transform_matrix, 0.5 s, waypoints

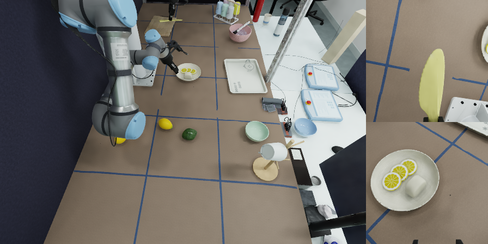R 298 -152 182, 32 26 -91, 63 -77 0, 48. L 228 315 278, -19 -25 -95, 27 -94 19, 15. Camera 418 -1120 1000, -4 56 -82, 100 7 0
right matrix: 0.705 0.634 0.316 0.298 0.580 -0.773 0.257 -0.152 0.408 0.002 -0.913 0.182; gripper: 0.048
left matrix: 0.944 0.266 -0.193 0.228 0.215 -0.945 -0.248 0.315 -0.249 0.192 -0.949 0.278; gripper: 0.015

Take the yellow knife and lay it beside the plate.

right matrix: 0.706 0.633 0.318 0.298 0.579 -0.774 0.256 -0.152 0.408 0.003 -0.913 0.182
left matrix: 0.867 0.462 -0.187 0.329 0.429 -0.883 -0.192 0.141 -0.254 0.086 -0.963 0.155; gripper: 0.000
